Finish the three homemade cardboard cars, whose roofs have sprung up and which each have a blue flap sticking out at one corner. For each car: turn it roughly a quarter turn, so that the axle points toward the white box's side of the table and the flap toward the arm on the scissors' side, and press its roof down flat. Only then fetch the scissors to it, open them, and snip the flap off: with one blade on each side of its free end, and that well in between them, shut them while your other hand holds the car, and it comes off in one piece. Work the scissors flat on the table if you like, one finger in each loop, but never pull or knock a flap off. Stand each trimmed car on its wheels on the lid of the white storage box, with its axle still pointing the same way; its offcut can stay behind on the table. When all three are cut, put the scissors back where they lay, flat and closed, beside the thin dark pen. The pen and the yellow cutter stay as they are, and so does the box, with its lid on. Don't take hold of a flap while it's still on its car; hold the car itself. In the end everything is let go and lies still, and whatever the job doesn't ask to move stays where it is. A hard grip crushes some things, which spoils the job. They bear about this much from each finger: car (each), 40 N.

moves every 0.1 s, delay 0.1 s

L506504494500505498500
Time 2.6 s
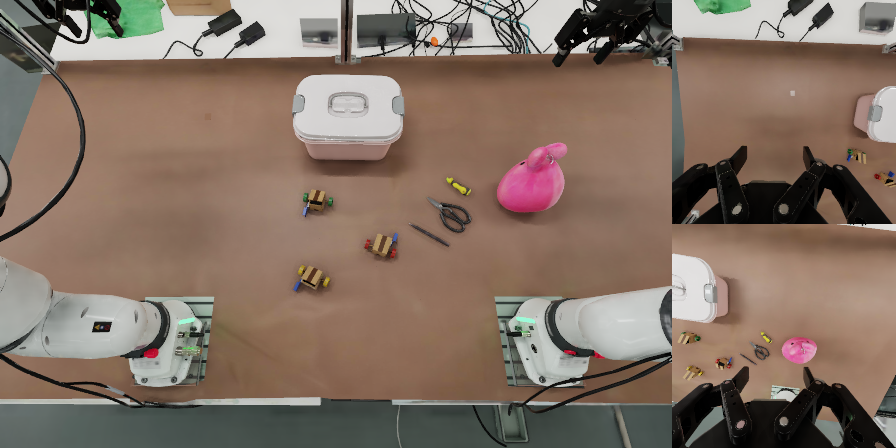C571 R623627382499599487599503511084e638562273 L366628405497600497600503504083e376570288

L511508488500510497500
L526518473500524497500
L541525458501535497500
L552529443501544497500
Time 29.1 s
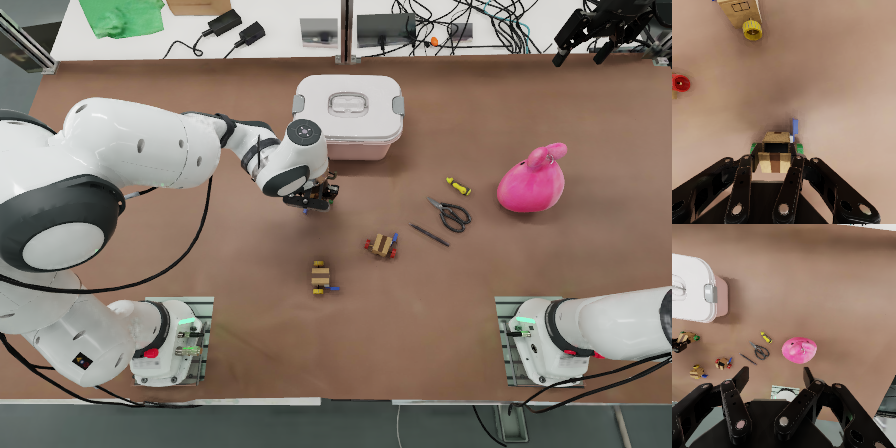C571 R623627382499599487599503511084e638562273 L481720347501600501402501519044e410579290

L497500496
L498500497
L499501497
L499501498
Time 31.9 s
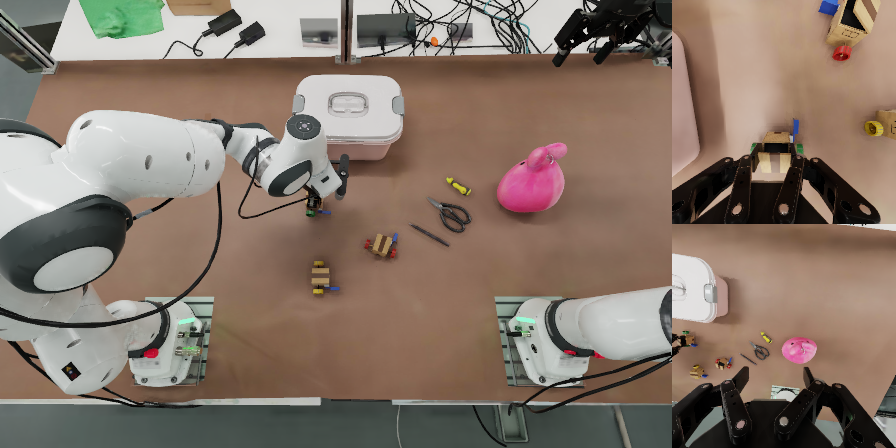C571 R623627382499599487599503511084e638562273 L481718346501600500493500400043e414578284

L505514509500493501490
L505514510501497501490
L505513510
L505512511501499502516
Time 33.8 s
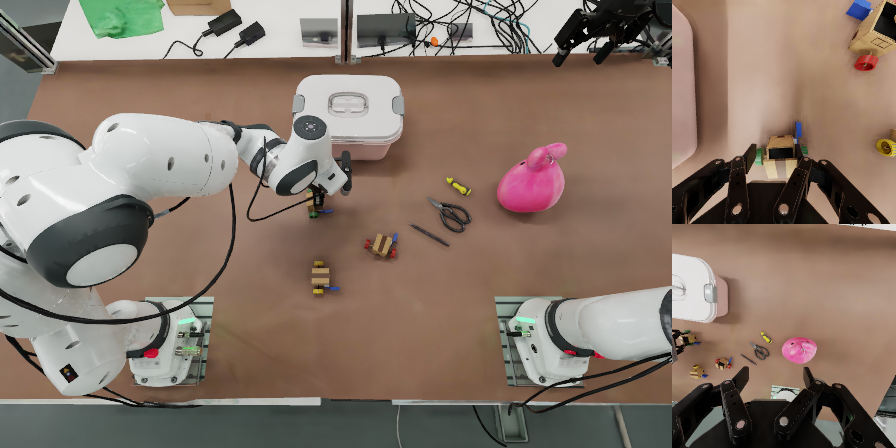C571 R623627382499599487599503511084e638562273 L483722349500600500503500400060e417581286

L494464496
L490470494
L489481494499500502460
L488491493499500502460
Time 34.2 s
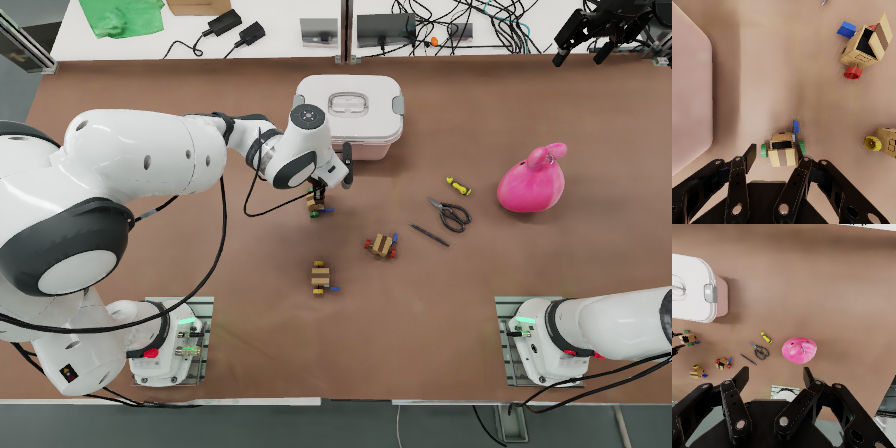C571 R623627382499599487599503511084e638562273 L484713350502600501503501400059e414578284

L488499492499501502460
L488503492499501502473
L489510493499501502487
L491516494
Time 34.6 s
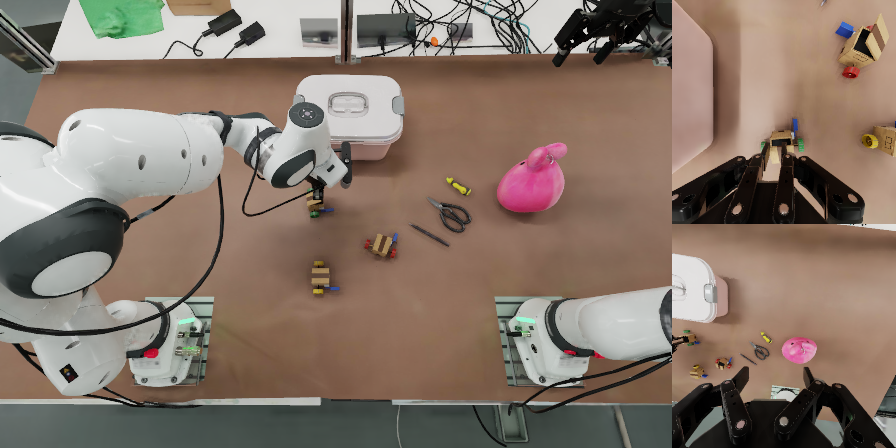C571 R623627382499599487599503511084e638562273 L483713350501600500503500400018e414577283

L493518496
L495520497
L496521498
L496521498
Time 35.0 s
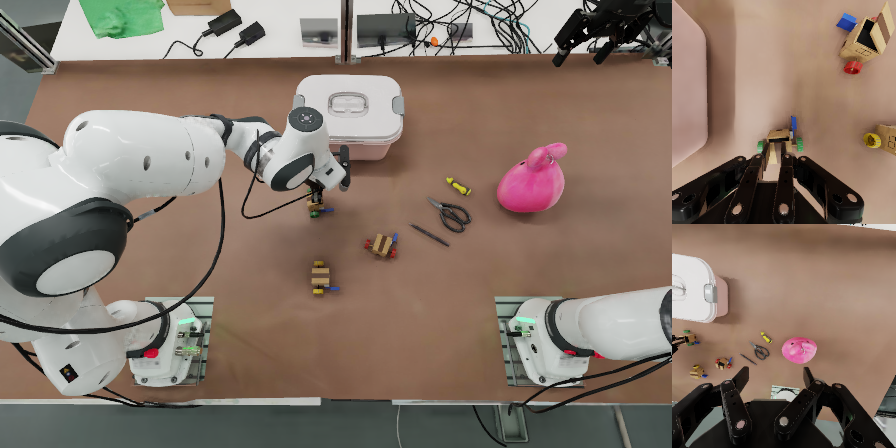C571 R623627382499599487599503511084e638562273 L482716349501600500503500400017e414578284

L497517498
L497514498
L497510498
L497507498
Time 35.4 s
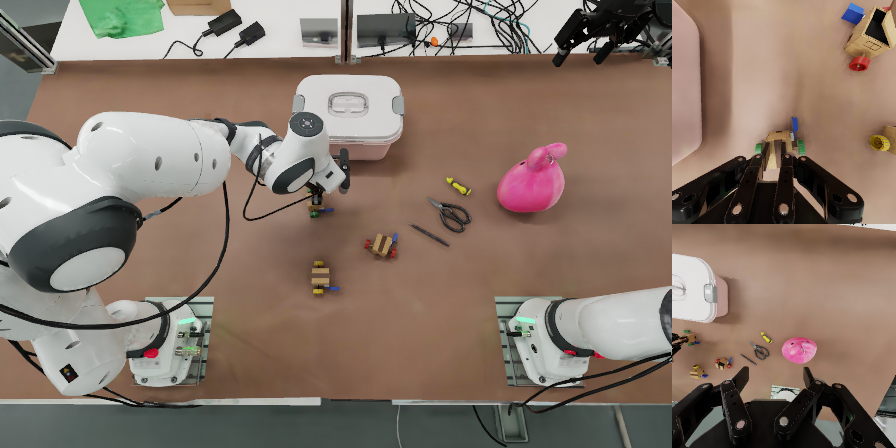C571 R623627382499599487599503511084e638562273 L482719349500600500503500400017e416579285

L497507498
L497507498
L497502498
L497497498
L497496498
L497495498
L497495498
L497495498
L497495498
L497495498
L497495498
L497496498
L497496498
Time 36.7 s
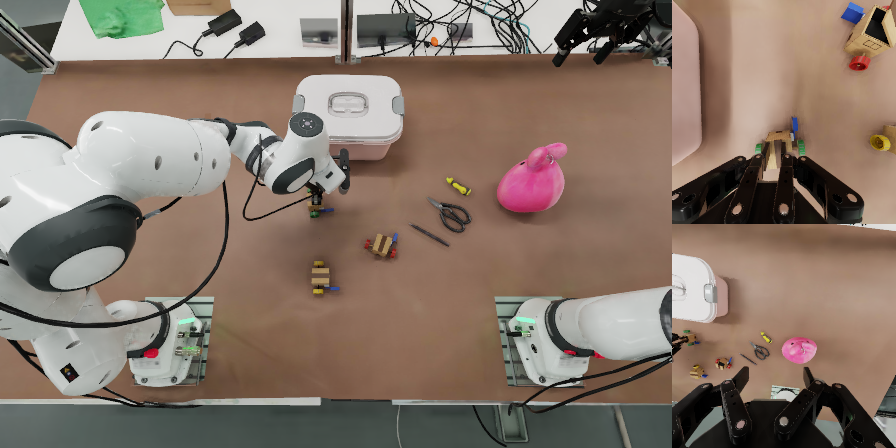C571 R623627382499599487599503511084e638562273 L482719349500600500503500400017e415579285

L497496498
L498496498
L499496498
L500497499
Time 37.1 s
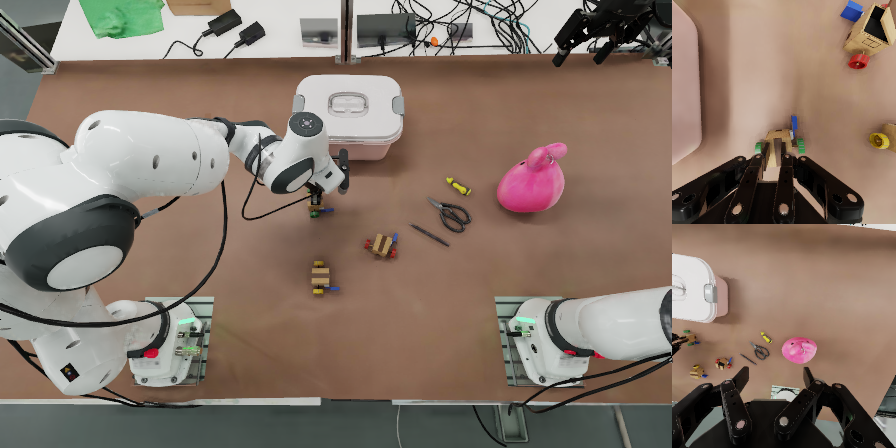C571 R623627382499599487599503511084e638562273 L481719349500600500502500400017e415579285

hold
hold
hold
L506495495500495500500
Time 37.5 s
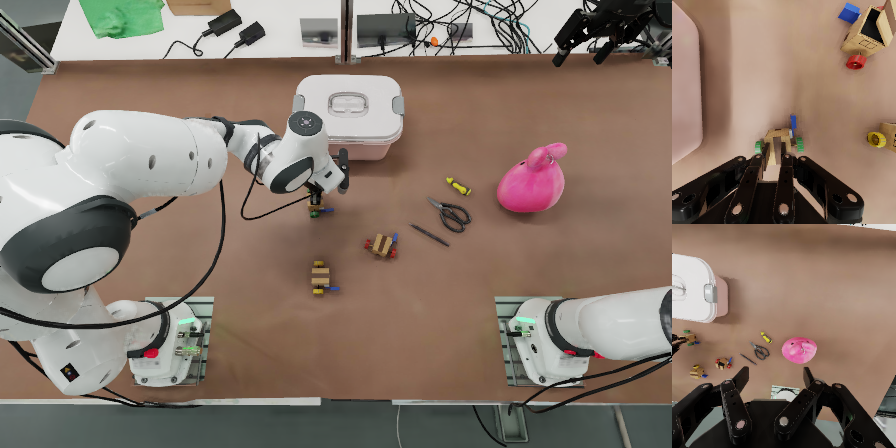C571 R623627382499599487599503511084e638562273 L481718348500600500502500400017e414578284

L513489490500491500500
L530476477500479500513
L545466466501470500513
L558469457501463500523
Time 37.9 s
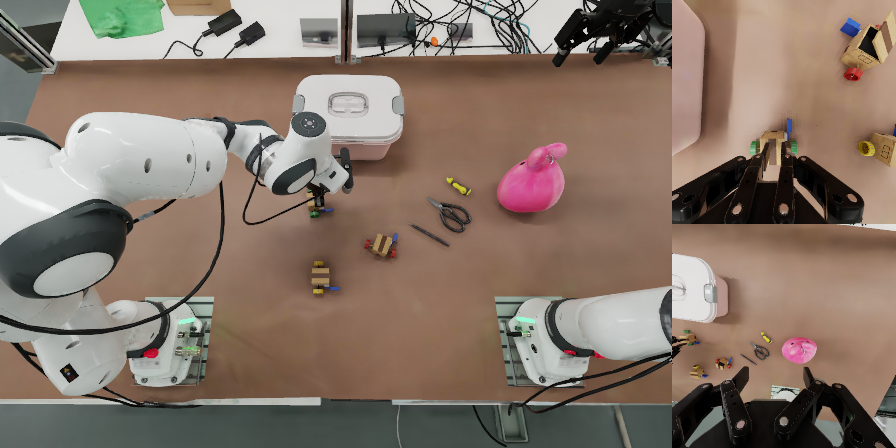C571 R623627382499599487599503511084e638562273 L485715344500600499515499401023e414577282

L565477454501460500512
L566489455500458501521
L565499459500456501511
L566505462500456501521
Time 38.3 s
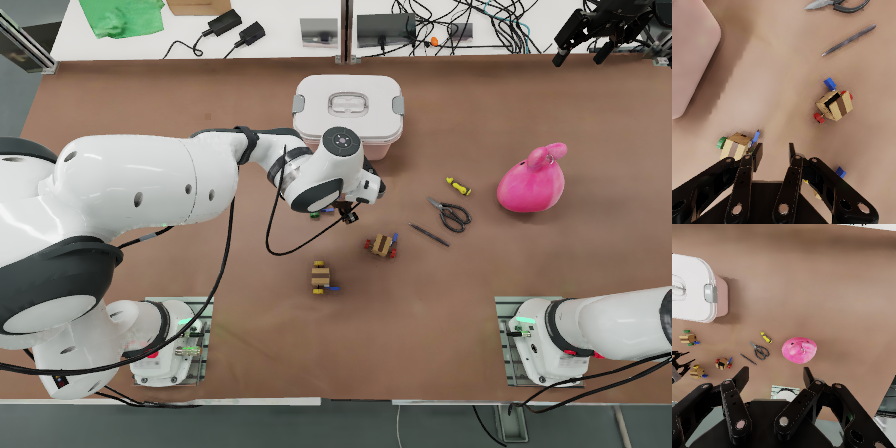C571 R623627382499599487599503511084e638562273 L502706328500600500553500416046e417576275

L569510463500455500511
L568516466500459500519
L566520469499462500511
L551520480499472500509
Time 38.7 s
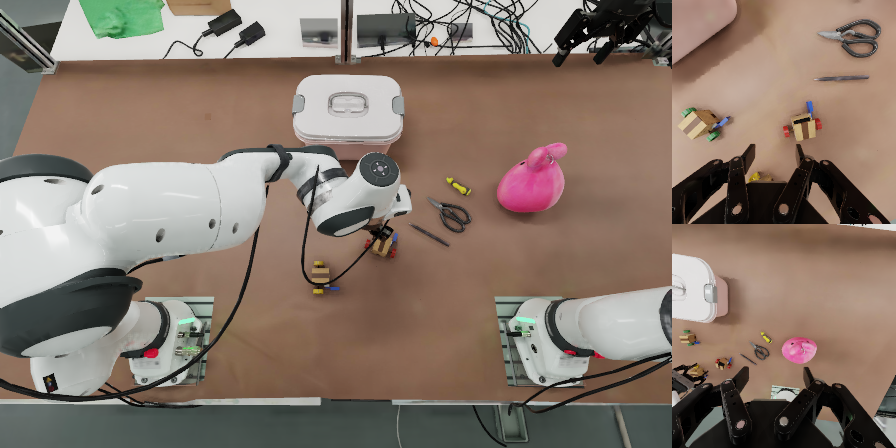C571 R623627382499599487599503511084e638562273 L518705314500600501584500447066e423579271

L538519491499481500500
L525515500499489500500
L517511504499494500500
L514509504499496500500
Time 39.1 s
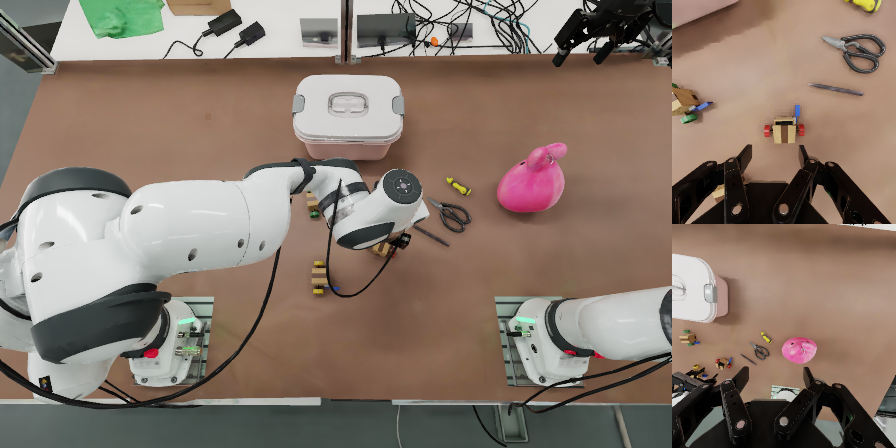C571 R623627382499599487599503511084e638562273 L527708309500600501593500463071e429583269

L513508502499497500500
L513508501
L513509501
L513508501
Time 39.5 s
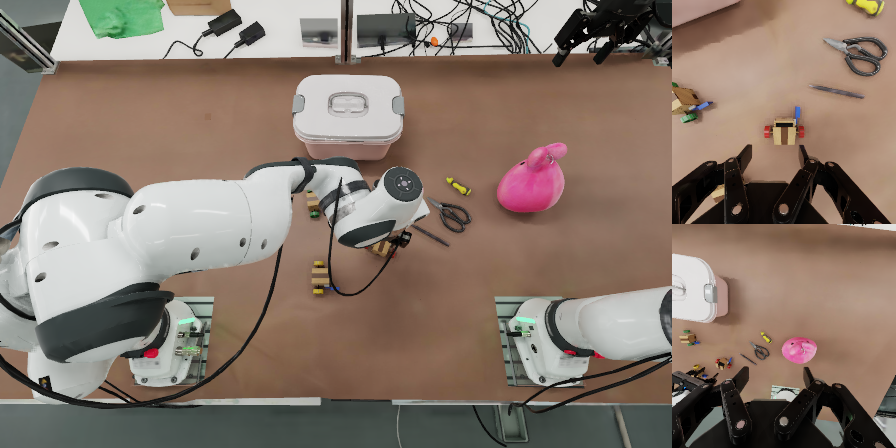C571 R623627382499599487599503511084e638562273 L527708310500600500593500464071e430584270

L511507501
L507504501
L503501501
L499498501
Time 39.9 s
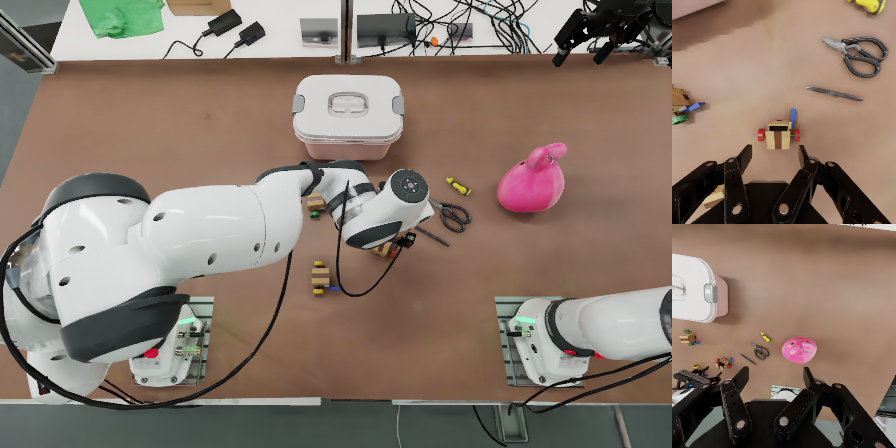C571 R623627382499599487599503511084e638562273 L530710310500600500594500465071e433587269

L498496501
L497496500
L497497499
L497497498
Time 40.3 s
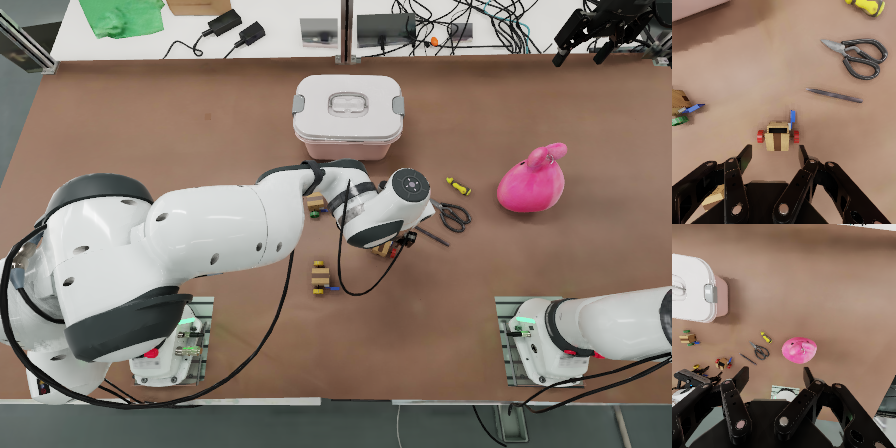C571 R623627382499599487599503511084e638562273 L531710311500600500594500465071e434587269

L497497498
L497497498
L497497498
L497497498
L497498498
L497499498
L497500499
L497501499
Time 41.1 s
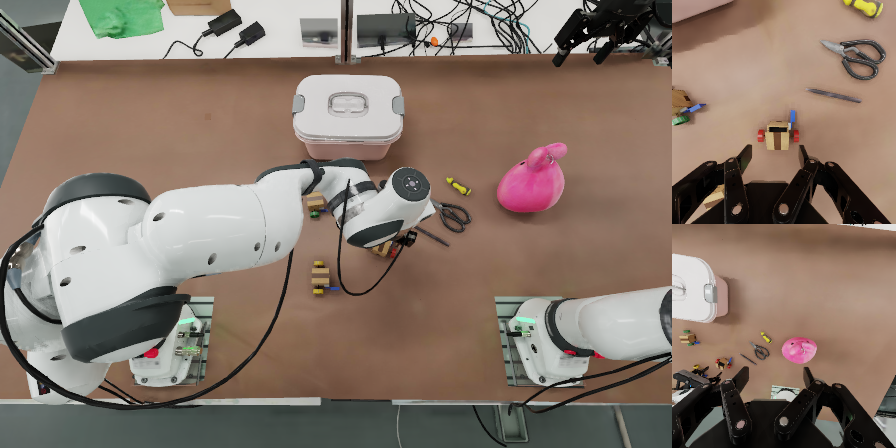C571 R623627382499599487599503511084e638562273 L530709310500600500594500465071e433587269

L498501499
hold
hold
hold
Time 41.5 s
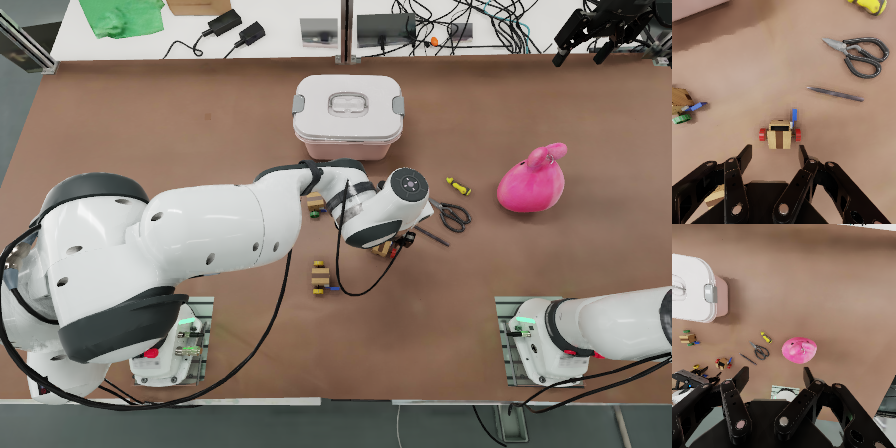C571 R623627382499599487599503511084e638562273 L529710310499600500594501466071e433586269

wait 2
L503505503
L505509507
L505521508
L507532510
L507538508
L508540506
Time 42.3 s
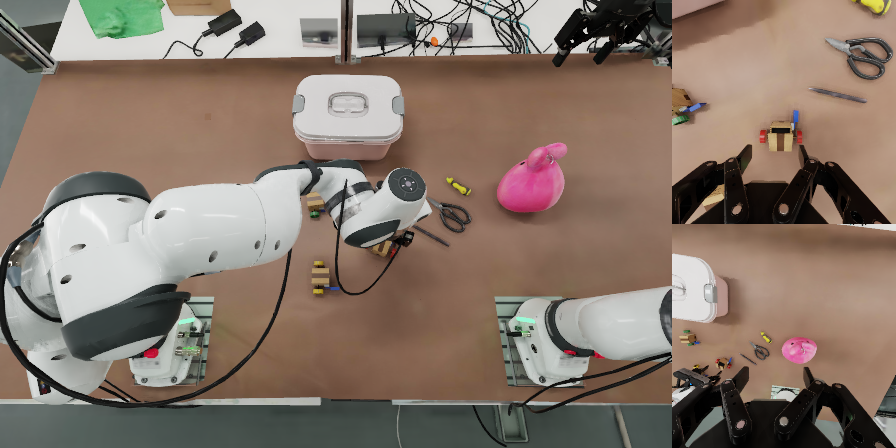C571 R623627382499599487599503511084e638562273 L529712311499600500594500466071e434587270

L508532505
L509523504
L509515504
L510511505
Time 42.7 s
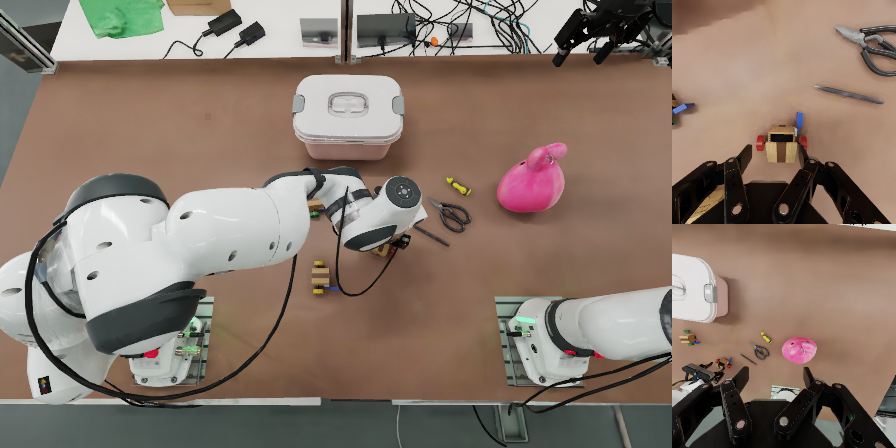C571 R623627382499599487599503511084e638562273 L529720311499600500594501466071e436590271

L510510505
L510511505
L509511505
L509512505
L509512505
L509512505
L509511505500500499460
L510511505500500499460
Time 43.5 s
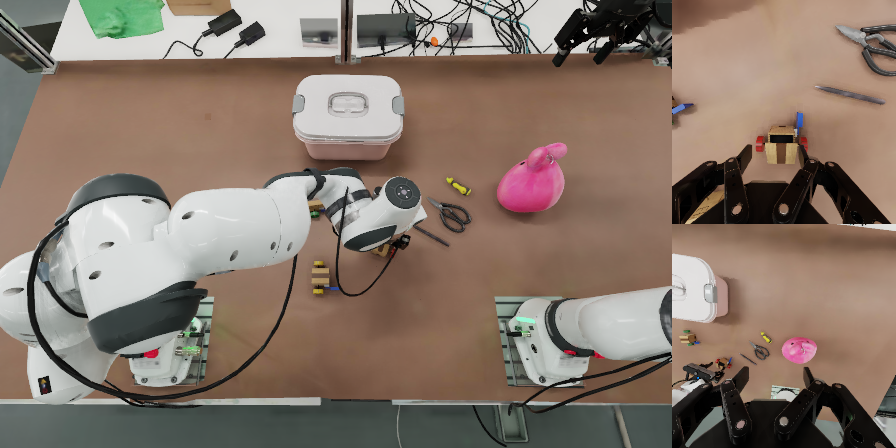C571 R623627382499599487599503511084e638562273 L529720311499600500594501467071e437591271

L509509504500501500460
L508507504500501500460
L506504503500501500460
L503504501500501500460
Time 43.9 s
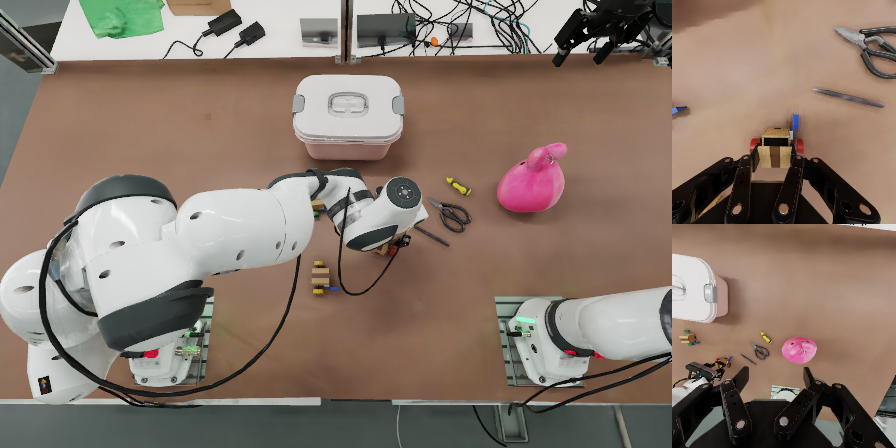C571 R623627382499599487599503511084e638562273 L531722312500600500594500467044e438592272

L501504500500500501460
L500504499
L499504499
L499504499
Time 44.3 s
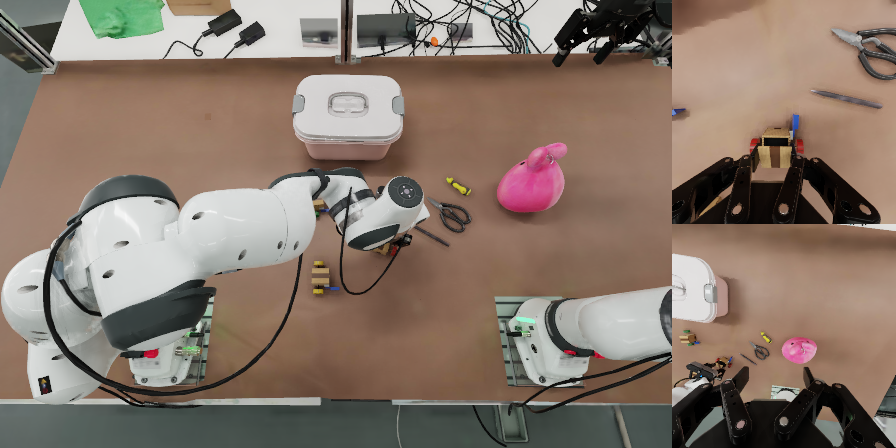C571 R623627382499599487599503511084e638562273 L531722313500600500594500466044e438593272

L499504499
L499504499
L499504499
L499503499
L499502499
L499498499
L498493499
L498492499
L498492499
L498492499
L497492499
L497492499
L497492499
L497492499
L497492499
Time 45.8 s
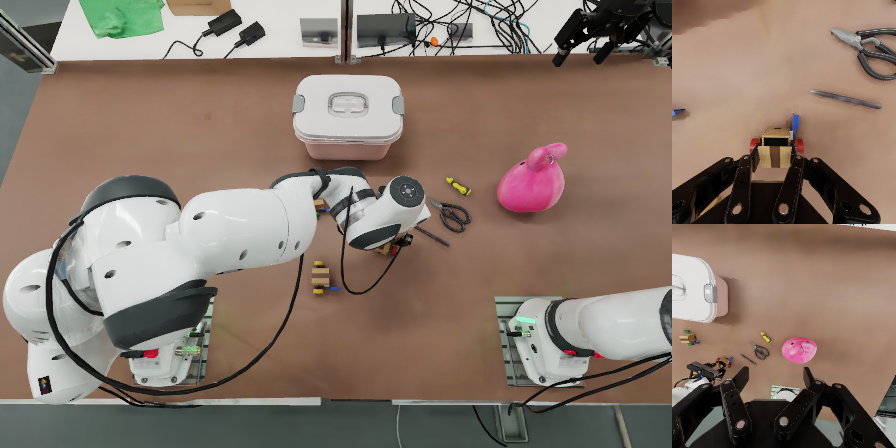C571 R623627382499599487599503511084e638562273 L532722313500600500594500466044e438593272

L497493499
L497494499
L496494499
L496495499
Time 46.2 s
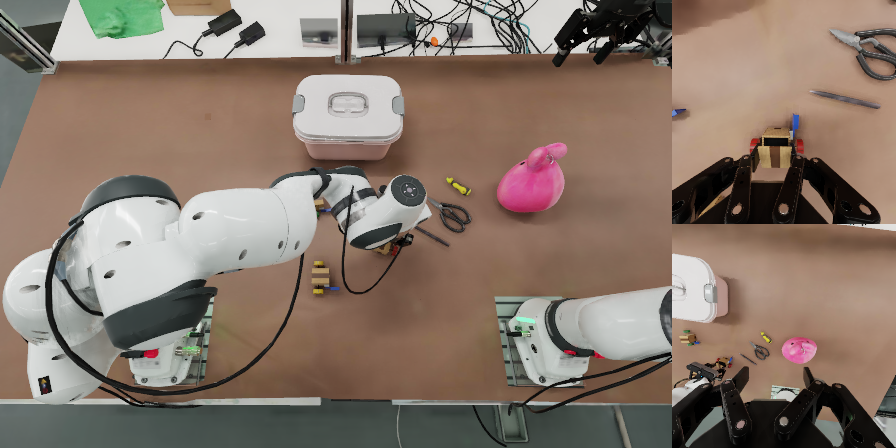C571 R623627382499599487599503511084e638562273 L532721313500600500594500466044e438593272

L496496499
L496497499
L496499499
L496501499
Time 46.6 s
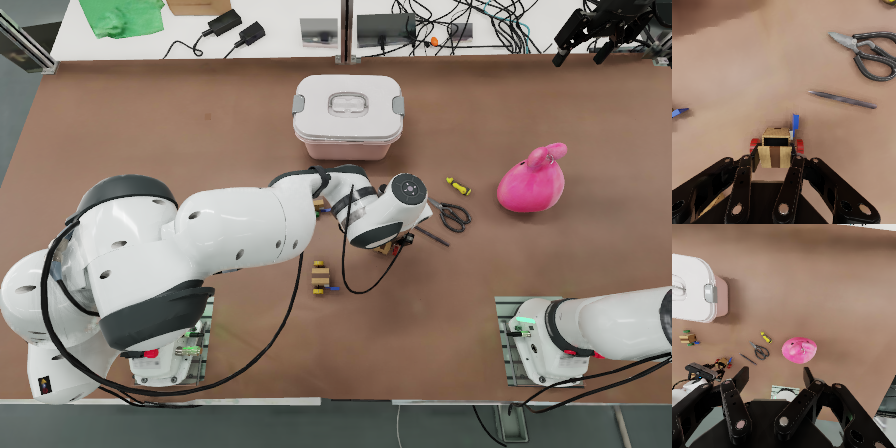C571 R623627382499599487599503511084e638562273 L532719313500600500594500466044e438592272

L496501500
L498501500
hold
hold
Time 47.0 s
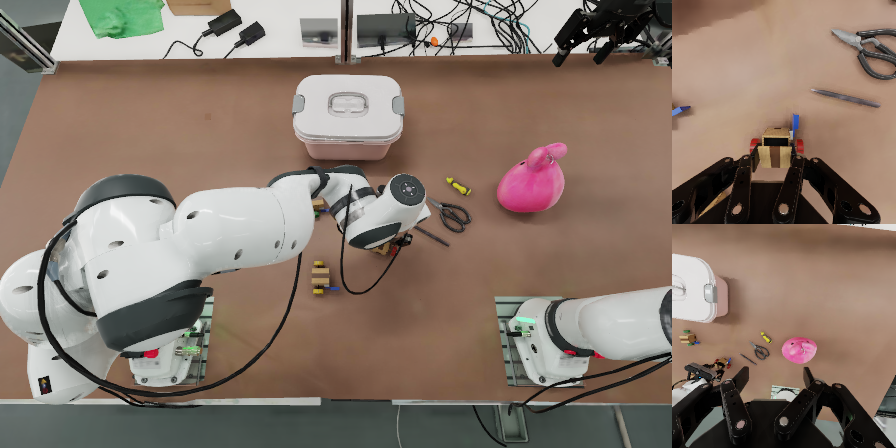C571 R623627382499599487599503511084e638562273 L531720312499600499594501467044e438592272

hold
L501500502
L501500502
L501500502
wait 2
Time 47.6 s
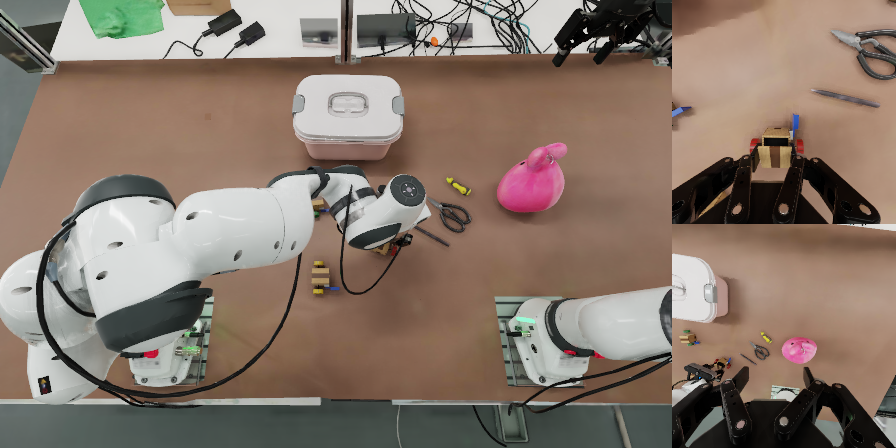C571 R623627382499599487599503511084e638562273 L531720312499600500594501466044e437592271

hold
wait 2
L495500500500506500490
L489499501500511500490
L476499501499525500490
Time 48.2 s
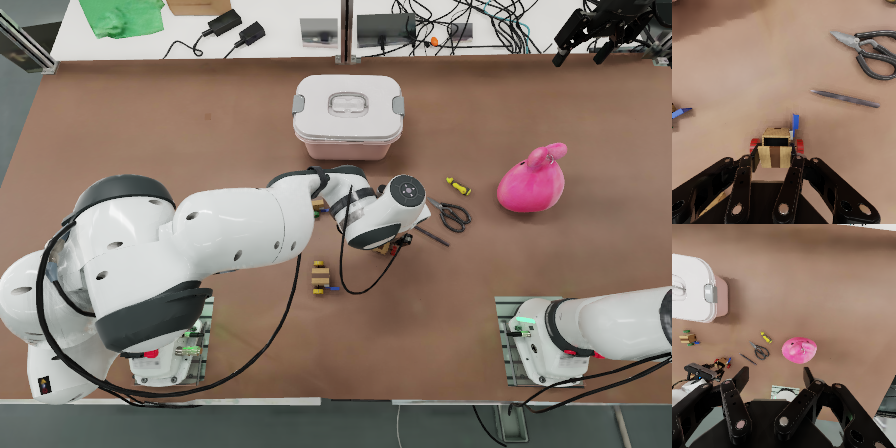C571 R623627382499599487599503511084e638562273 L531720313499600501594501465044e437591272

L464497501498537500490
L454496501498546499490
L448495500497550499490
L445494498497552499490
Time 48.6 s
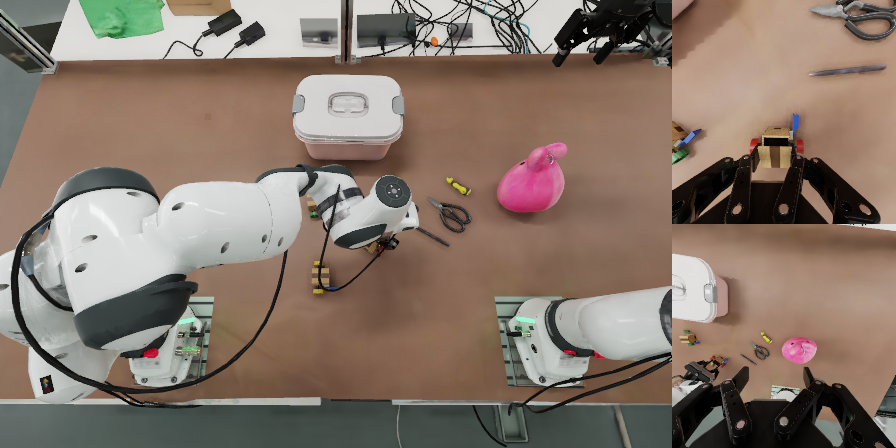C571 R623627382499599487599503511084e638562273 L521721314498600502575502434044e433587273

L445494497498553499490
L449497496498551499490
L452500496498549499490
L465502496498537499490
